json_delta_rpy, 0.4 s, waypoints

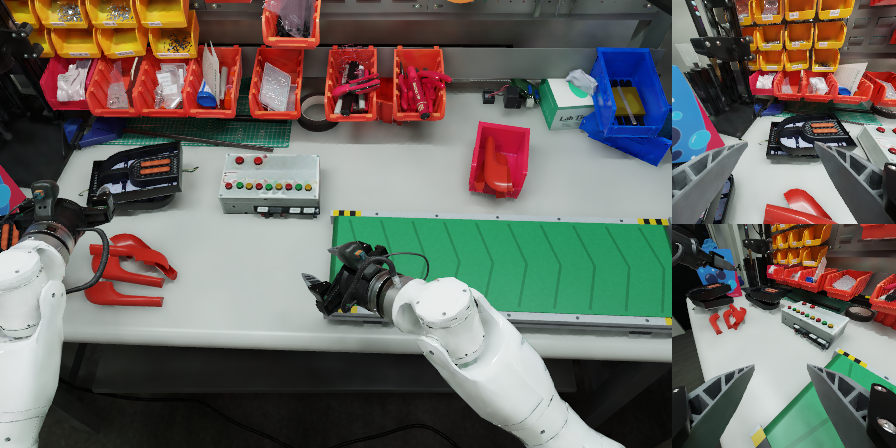R 485 35 107, 61 65 -47, 72 -69 -1, 61. L 612 453 168, 90 8 -42, 8 -100 -3, 77. Camera -9 -12 965, 56 2 -83, -2 -100 -4

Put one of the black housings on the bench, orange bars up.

{"right": {"position": {"x": -11.6, "y": 4.3, "z": -7.7}, "rotation": {"roll": -4.0, "pitch": 2.6, "yaw": 1.7}, "grip": 0.74}, "left": {"position": {"x": -25.2, "y": 56.3, "z": -12.8}, "rotation": {"roll": -1.8, "pitch": 11.6, "yaw": 2.2}, "grip": 0.94}}
